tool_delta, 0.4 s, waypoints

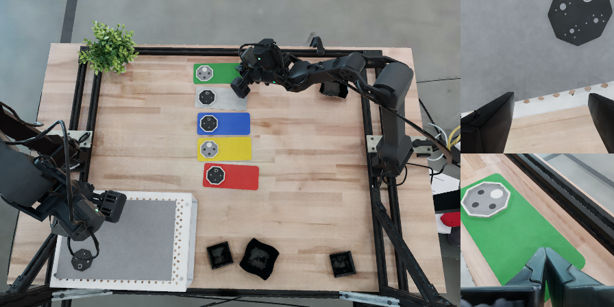R 23 906 517, -63 62 46, 59 0 81, 0. L -313 734 76, 3 100 -3, -96 4 26, 56. Camera 938, -1 97 25, 100 1 0

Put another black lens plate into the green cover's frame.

L562522519495498541501
